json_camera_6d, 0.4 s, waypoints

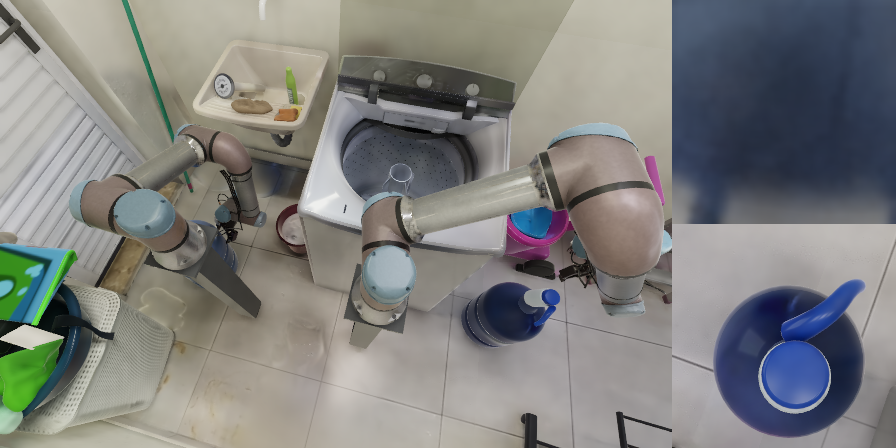R 794 178 1080, 0 45 90, -100 8 -4, 87. L -603 67 1710, -48 67 56, -67 -70 26, 88. Camera 1788, 0 -45 -89
{"right": {"position": [0.794, 0.178, 1.080], "rotation": [0.091, 0.891, -0.444, -0.996, 0.082, -0.041], "gripper": 0.087}, "left": {"position": [-0.603, 0.067, 1.710], "rotation": [-0.564, 0.254, -0.785, -0.670, -0.697, 0.256], "gripper": 0.088}}

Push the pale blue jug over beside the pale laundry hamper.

{"right": {"position": [0.794, 0.178, 1.079], "rotation": [0.091, 0.892, -0.443, -0.996, 0.081, -0.041], "gripper": 0.088}, "left": {"position": [-0.628, 0.086, 1.693], "rotation": [-0.567, 0.247, -0.786, -0.670, -0.693, 0.266], "gripper": 0.087}}
